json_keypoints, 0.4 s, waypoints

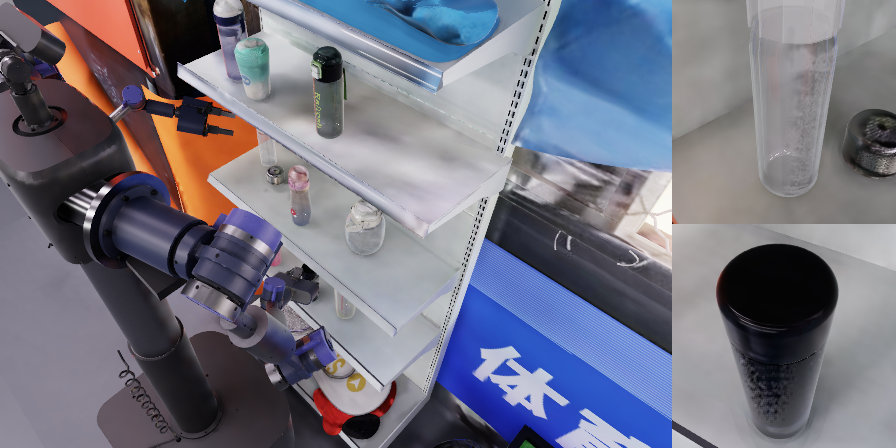R 444 -93 208, 75 37 -54, 45 -90 0, 82. L 536 358 557, 71 -63 -31, -66 -75 1, 90. Camera -194 -886 1601, 47 47 -75, 71 -71 0
{"right": {"points": [353.4, -137.5, 272.1, 421.2, -46.8, 207.4, 466.8, -138.4, 207.6]}, "left": {"points": [449.9, 433.4, 594.4, 499.6, 316.8, 557.4, 571.8, 399.7, 556.5]}}

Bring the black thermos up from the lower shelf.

{"right": {"points": [370.8, -129.4, 261.3, 438.1, -38.1, 196.7, 484.2, -130.2, 196.7]}, "left": {"points": [450.4, 430.9, 594.8, 499.9, 314.1, 558.2, 572.1, 397.0, 556.6]}}
